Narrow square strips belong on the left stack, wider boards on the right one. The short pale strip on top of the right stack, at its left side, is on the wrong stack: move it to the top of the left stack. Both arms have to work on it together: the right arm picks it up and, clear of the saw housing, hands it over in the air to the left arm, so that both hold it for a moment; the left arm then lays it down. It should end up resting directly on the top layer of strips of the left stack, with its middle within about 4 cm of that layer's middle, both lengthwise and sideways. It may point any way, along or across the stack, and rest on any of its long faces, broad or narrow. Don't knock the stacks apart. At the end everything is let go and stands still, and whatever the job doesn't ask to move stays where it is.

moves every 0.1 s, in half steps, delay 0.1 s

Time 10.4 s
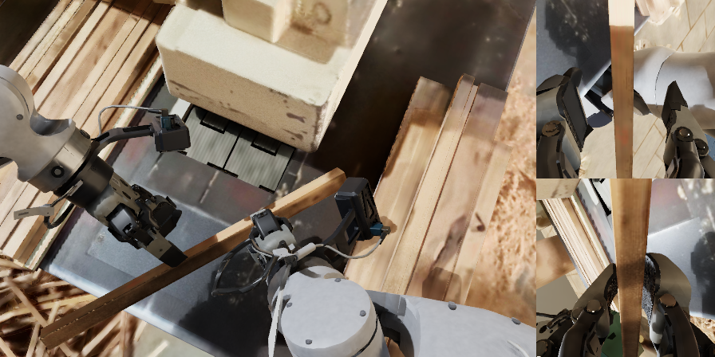C570 R495656291471570565537571440021e588593230 L471648279563567461534431437061e373597252

R495498497 L512516487
R496498499 L509512492
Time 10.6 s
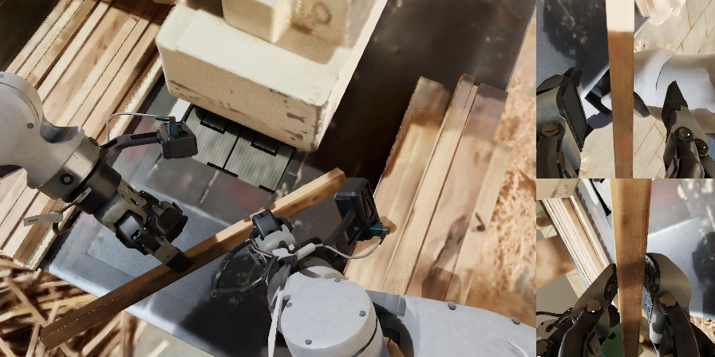C570 R495656291471570565537571440021e588593230 L473650278563567460534431437061e374597253

R496498499 L509510492
L509512492
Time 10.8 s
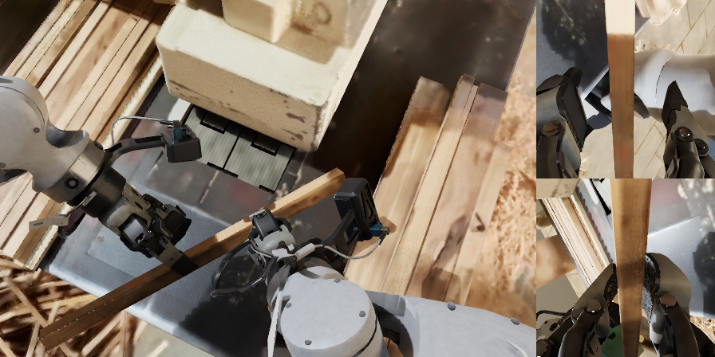C570 R495656291471570565537571440021e587593230 L474650277563567460534431437061e374597253

L509512492
L507510493
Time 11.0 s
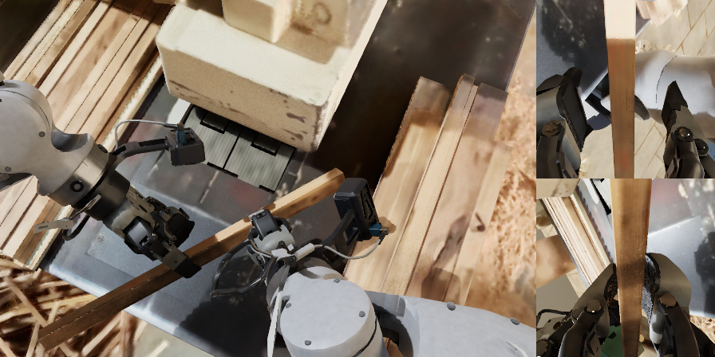C570 R494656291470570565537571440021e587593230 L475651277563567460534431437061e374596253

L505508493
L501504496
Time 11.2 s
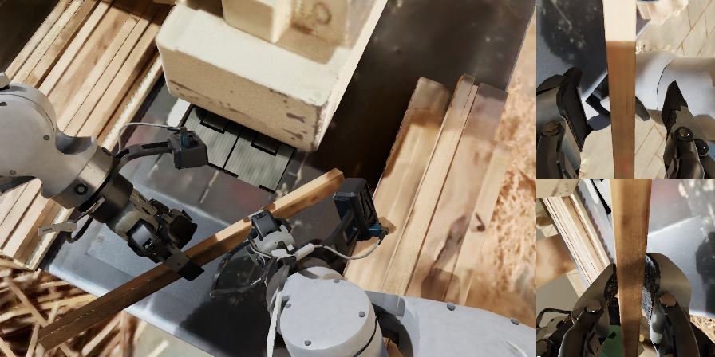C570 R494656291470570565537571440021e587593230 L475652276563567460534431437061e374596254

hold
hold
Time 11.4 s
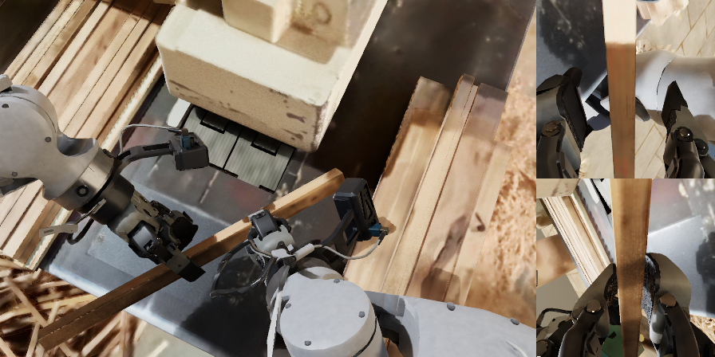C570 R494656291470570565537571440021e587593230 L475652276563567460534430437061e374596254

hold
L500502500500500500460
L500502500500500500460
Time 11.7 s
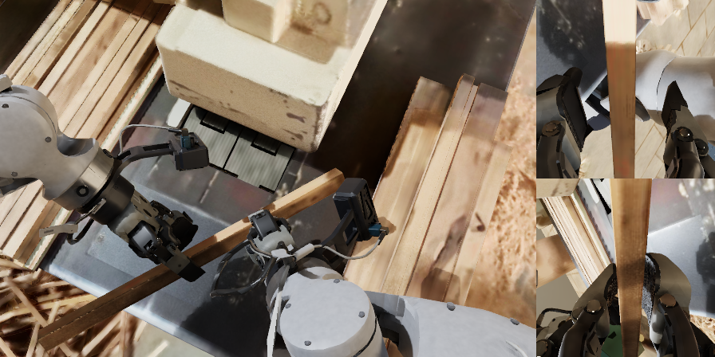C570 R494656291470570565537571440021e587593230 L475652276563567460534431437055e374596254

L500502500500500500460
L500500500500500500470
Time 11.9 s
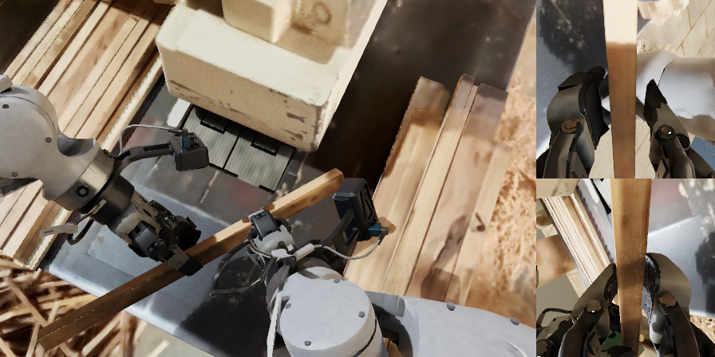C570 R494656291470570565537571440021e587593230 L475653276562567460534431437026e374596254

L502498498500500500479
L502498498500500500479
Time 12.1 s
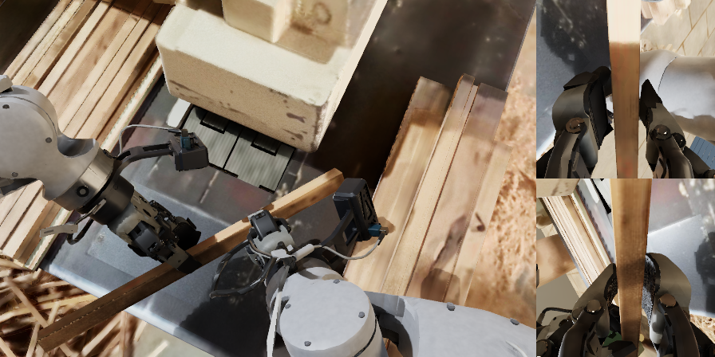C570 R494656291470570565537571440021e587593230 L475653276562567460535431437022e374596254

L502498500500500500479
hold
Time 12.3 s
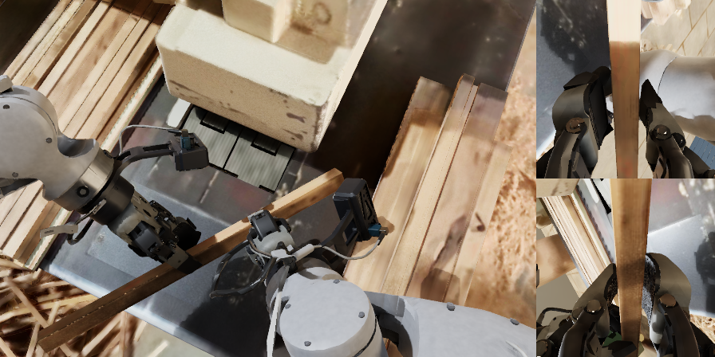C570 R494656291470570565537571440021e587593230 L475653276562568460535431437022e374596254

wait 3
R503494495500502500540
R506490491500502500540
R512474477502500500533 L484502503
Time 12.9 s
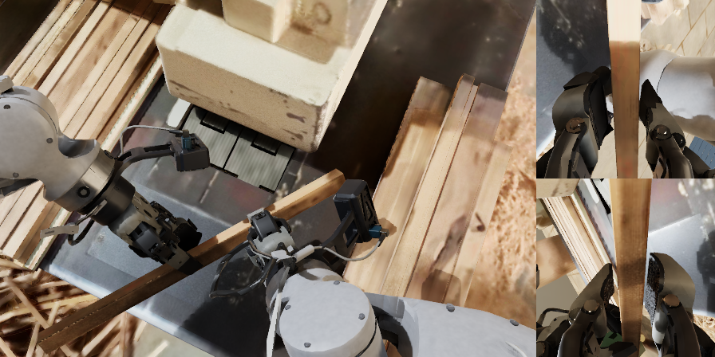C570 R494655290470570565536571440037e588593230 L476653276562567460534431437022e374596254

R516464468502500500513 L468504504505500503490
R518458466 L447506511509498506490
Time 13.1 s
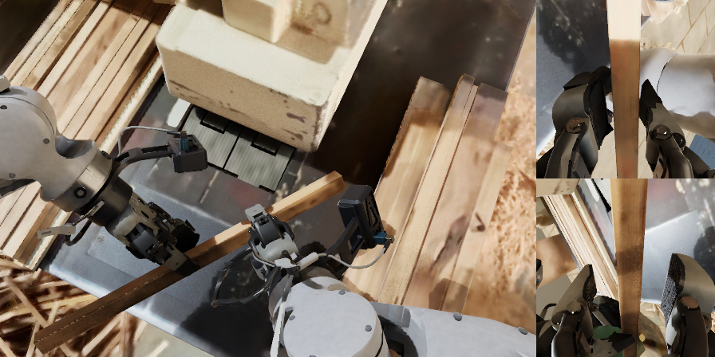C570 R495653288470570565536572440059e589592229 L474653275562568460534431436022e374597252

R520458465 L433506512511500506490
R516462470 L437506513511500504490
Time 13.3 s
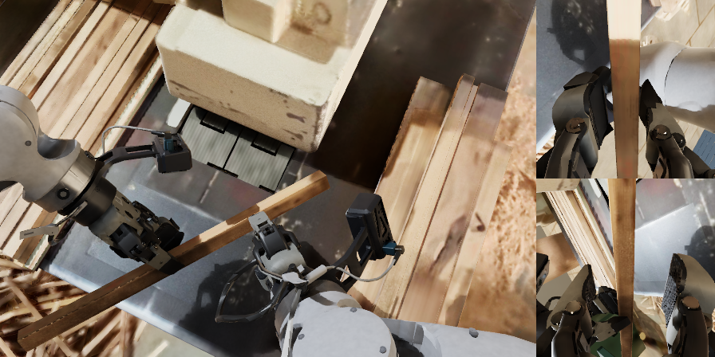C570 R497649284470570565536572440060e591590227 L468653276560571462536434434022e372599248

R513468475 L438506515511496506490
R514472477 L430506518514496507490
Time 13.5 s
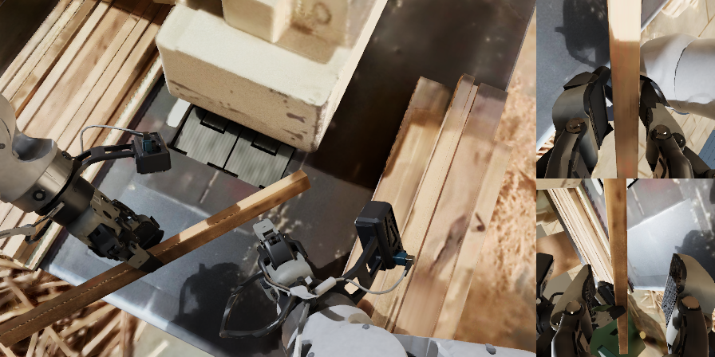C570 R498645281470569566536572440060e593588225 L461654277558573465537438431022e370602243

R514472477 L430506518513496505490
R511478483 L431508522512494508490
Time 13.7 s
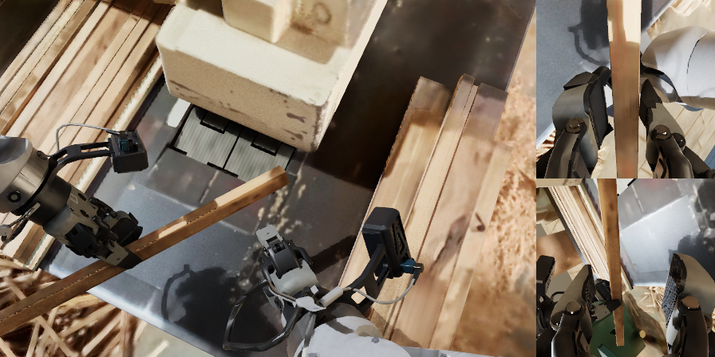C570 R499643279470569565536572440060e595586223 L454655278557576469538442428022e369605238

R508486490 L430508526512494508490e492502461
R507490493 L432508526514494507490e492494463
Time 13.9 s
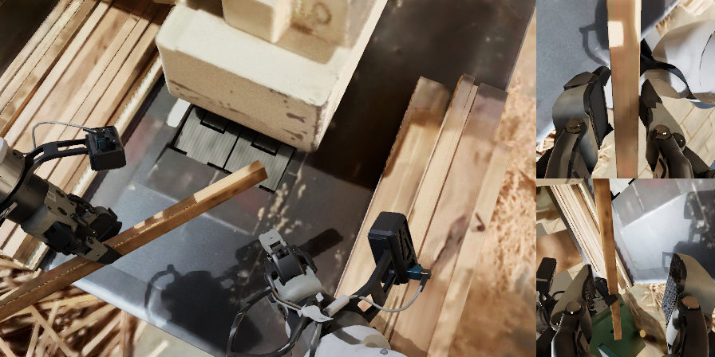C570 R500641277470569566536572440060e596585222 L448655280555579473541446426022e368607234

R505494495 L428512525512492510490
R504496499 L428512527512492510490
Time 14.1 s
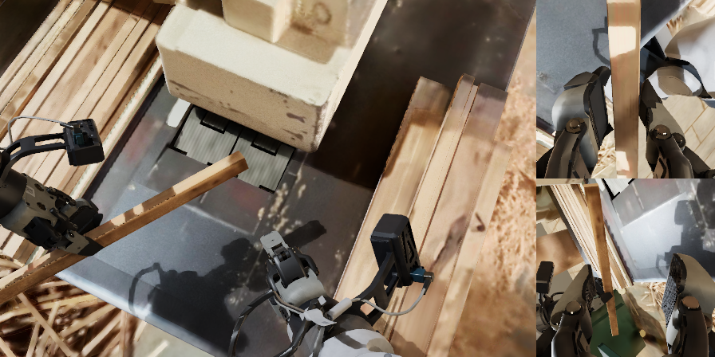C570 R500640277470569566536572440060e596585222 L441656283553582478543451424022e367606230

L431512530512490510490
L431512532512490510490
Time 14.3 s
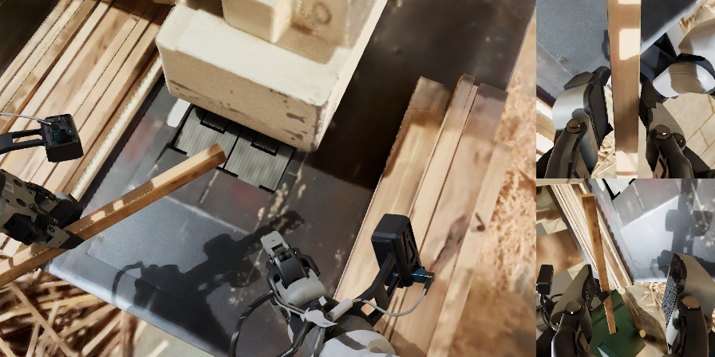C570 R500640277470569566536572440060e596585221 L434657286551584483546456423022e367607227

L429512535512490510490
L431512534512488510490
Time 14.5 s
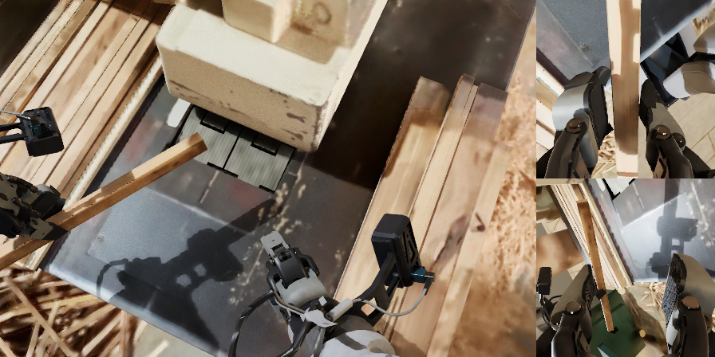C570 R500640277470569566536572440060e596585221 L428658289549587489550462422022e367607225

L434514536512486510490e498488482
L437512539512486510490e498484488
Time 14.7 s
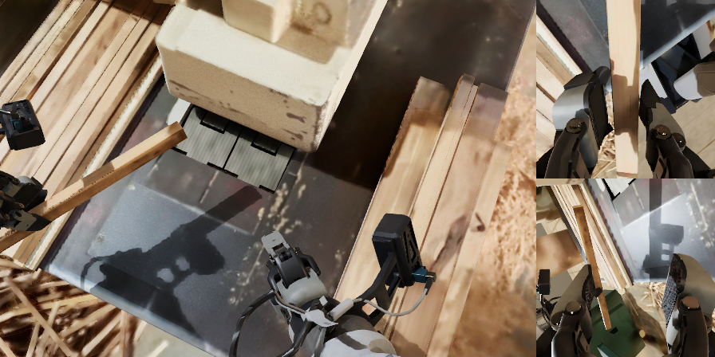C570 R501640277470569566536572440060e596585221 L421659293546588495554467422022e366607223

L434514538511488512490
L440516545513486512490
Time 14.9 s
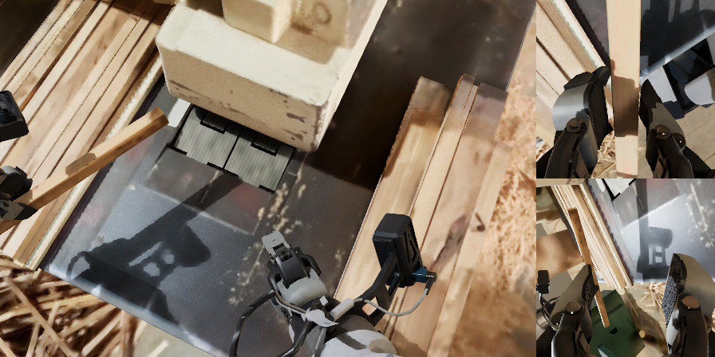C570 R501640277471569566536572440060e596585221 L415661297543590501558473423022e366606223

L445518550513482512490
L449518549511482512490
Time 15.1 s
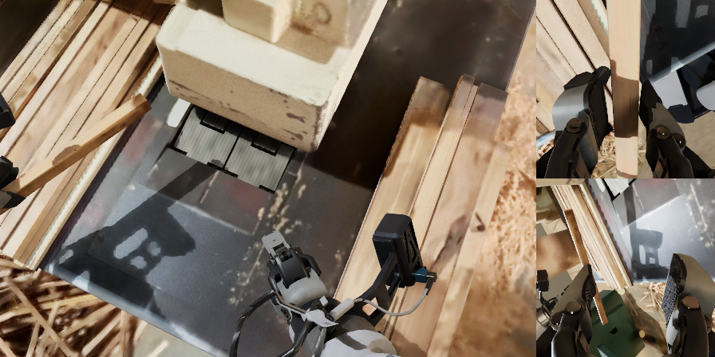C570 R501640277471569566536572440060e596585221 L410662302539592508563479425022e366606223

L460518555509482513490
L470520565511480512490
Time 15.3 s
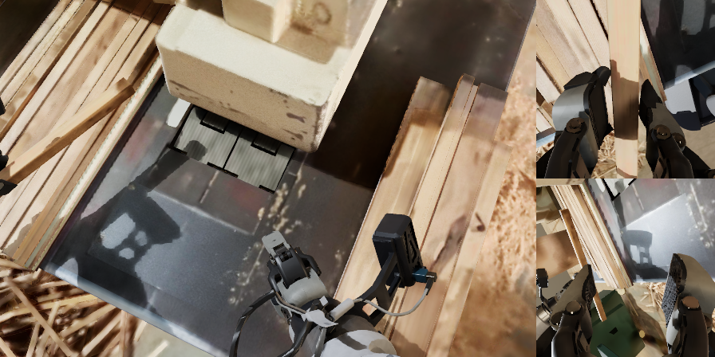C570 R501640277471569566536572440060e596585221 L405664308535593514568485429022e366606224

L476522564510480510490
L490522561506480509490
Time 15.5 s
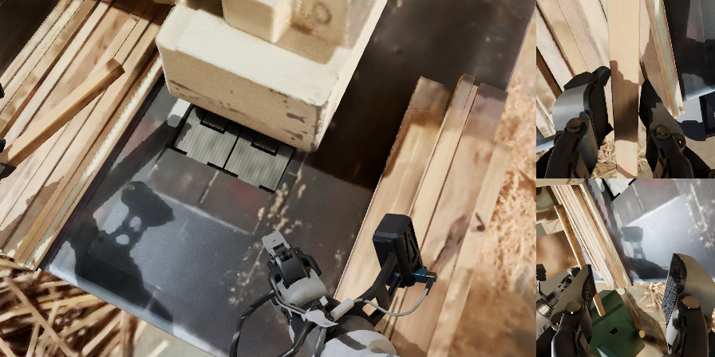C570 R501640277471569566536572440060e596585221 L403666315530593520574491433022e367605227

L503522565504478509490
L511520563504480509490
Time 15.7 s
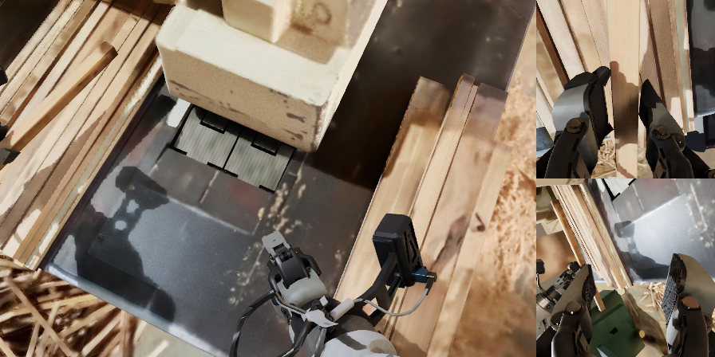C570 R501640277471569566536572440060e596585221 L402668322525594525579494439022e367604231

L515520562502484508490
L517520564501486506490
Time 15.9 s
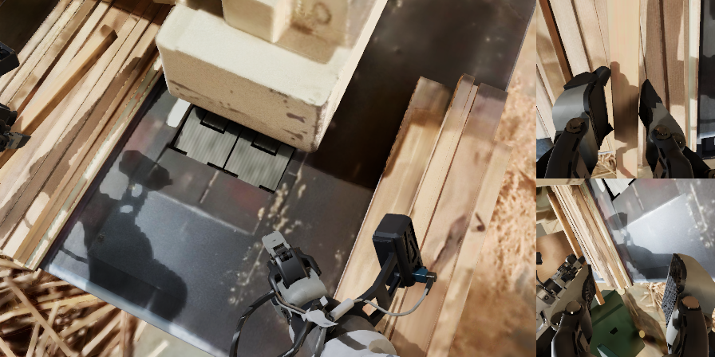C570 R501640277471569566536572440060e596585221 L404669329521594528584497445022e368602237

L517520562501486506490
L520518559501490506490
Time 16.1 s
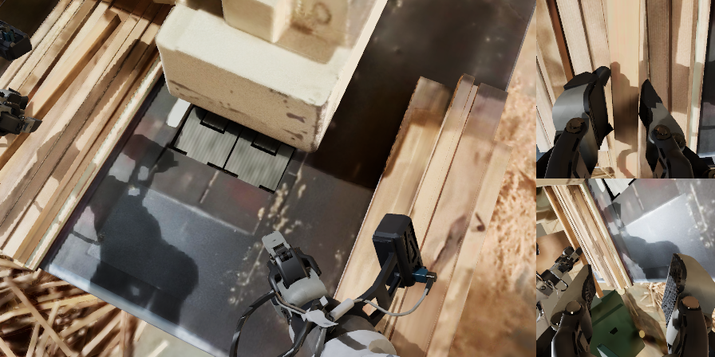C570 R501640277471569566536572440060e596585221 L407671336518594530586499450022e370600243

L526514560501494504490
L526512558499496504490
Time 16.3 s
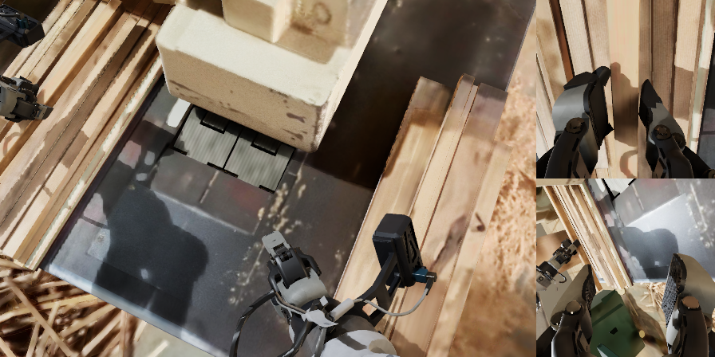C570 R501640277471569566536572440060e596585221 L410672342516594531588500452022e372598250

L509510533
L507516525
